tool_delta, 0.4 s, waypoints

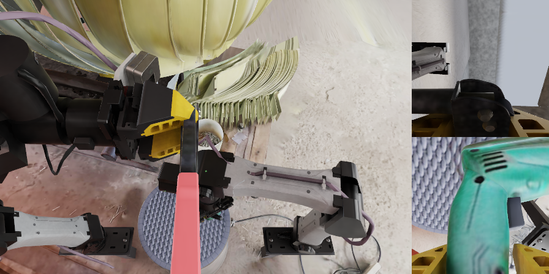R 22 662 157, 4 100 -5, 88 -1 47, 49. L -17 256 163, 100 3 0, 3 -100 1, 34. Camera 835, 2 87 50, 100 -2 0

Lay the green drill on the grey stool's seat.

R485439489500508480458 L500502499500500500466
